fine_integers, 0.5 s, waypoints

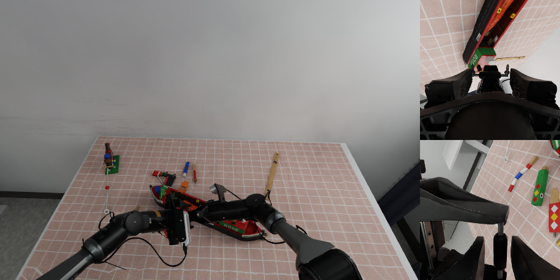R 293 41 194, 2 92 -39, 46 -36 -81, 22. L 289 46 196, 43 -60 -68, 89 16 42, 59. Camera -43 -37 890, 70 2 -71, 3 -100 0
29302,4150,19352,-19391,-4534,-3291,2200,28855,4627,19561,16370,16524,-1706,5888

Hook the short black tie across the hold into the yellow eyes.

29337,3985,19216,-18453,-4757,-3102,2198,28855,4627,19561,16370,16523,-1705,1852
